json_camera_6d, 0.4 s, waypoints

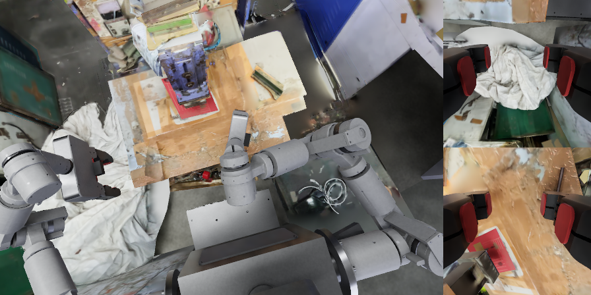R 58 -66 989, 7 -20 98, -17 96 21, 105. L -413 109 942, -2 21 98, 25 95 -20, 106. Camera 1001, 0 -17 -98
{"right": {"position": [0.058, -0.066, 0.989], "rotation": [0.983, 0.179, -0.032, -0.168, 0.963, 0.208], "gripper": 0.105}, "left": {"position": [-0.413, 0.109, 0.942], "rotation": [0.967, -0.245, 0.068, 0.254, 0.947, -0.199], "gripper": 0.106}}

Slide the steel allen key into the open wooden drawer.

{"right": {"position": [0.048, -0.023, 0.984], "rotation": [0.989, 0.148, -0.028, -0.143, 0.979, 0.144], "gripper": 0.106}, "left": {"position": [-0.416, 0.109, 0.941], "rotation": [0.966, -0.249, 0.065, 0.257, 0.946, -0.197], "gripper": 0.106}}
